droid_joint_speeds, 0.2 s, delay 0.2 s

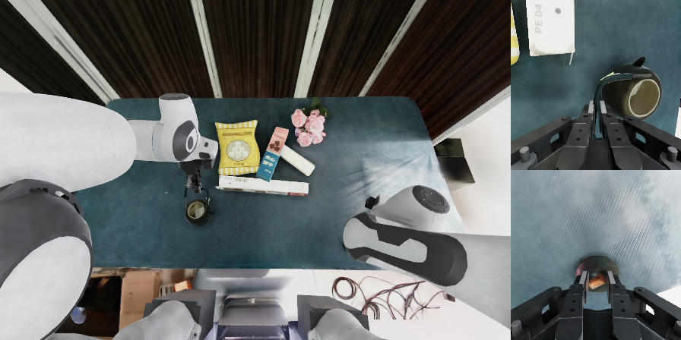R joints 15 -4 -32 -170 -1 156 -35, 262 -318 34, -17 8 -98, -42 -91 0, 21. L joints -7 17 3 -131 -3 124 44, 421 213 63, -41 0 -91, -91 1 41, 5. Camera 183 -10 775, 40 3 -92, 4 -100 -2

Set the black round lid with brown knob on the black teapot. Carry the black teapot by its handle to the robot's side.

[0.08, -0.56, 0.53, 0.00, 0.28, -0.50, 0.96, 0.99, -0.05, -0.97, -0.09, -0.89, 0.01, 0.80, -0.60, 1.00]
